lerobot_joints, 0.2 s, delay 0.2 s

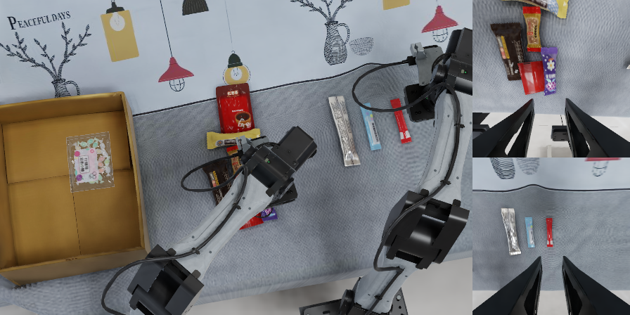R joints -30 114 107 -75 -5 -30, 363 -424 148, 17 0 -99, 0 -100 0, 32. L joints -52 122 108 -75 0 -57, 258 -97 98, 2 -2 -100, 9 -100 2, 47. Camera 32 3 1419, 23 -4 -97, -19 -98 0
{"right_j1.pos": -30.4, "right_j2.pos": 113.7, "right_j3.pos": 106.9, "right_j4.pos": -75.0, "right_j5.pos": -4.6, "right_j6.pos": -29.7, "right_grip.pos": 33, "left_j1.pos": -52.2, "left_j2.pos": 121.6, "left_j3.pos": 108.1, "left_j4.pos": -75.0, "left_j5.pos": -0.2, "left_j6.pos": -57.0, "left_grip.pos": 48}

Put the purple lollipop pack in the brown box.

{"right_j1.pos": -30.4, "right_j2.pos": 113.7, "right_j3.pos": 106.9, "right_j4.pos": -75.0, "right_j5.pos": -4.6, "right_j6.pos": -29.7, "right_grip.pos": 33, "left_j1.pos": -53.2, "left_j2.pos": 122.4, "left_j3.pos": 105.5, "left_j4.pos": -73.0, "left_j5.pos": -0.3, "left_j6.pos": -57.1, "left_grip.pos": 46}
